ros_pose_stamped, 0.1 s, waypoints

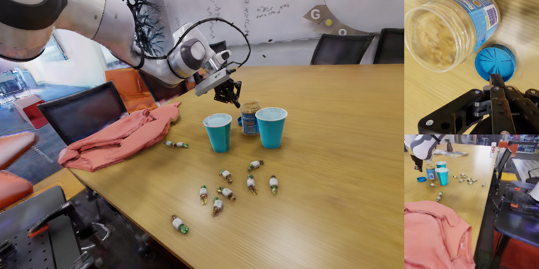R 846 62 97, 37 -30 -88, -39 81 -44, 0. Camera 281 -424 415, 52 69 -50, 73 -66 -17
pose: {position: {x: 0.8459, y: 0.0617, z: 0.0971}, orientation: {x: -0.237, y: 0.940, z: -0.195, w: 0.149}}
gripper: {position: 0.0000}

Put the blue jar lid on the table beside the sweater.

pose: {position: {x: 0.8645, y: 0.0684, z: 0.0753}, orientation: {x: -0.245, y: 0.917, z: -0.264, w: 0.172}}
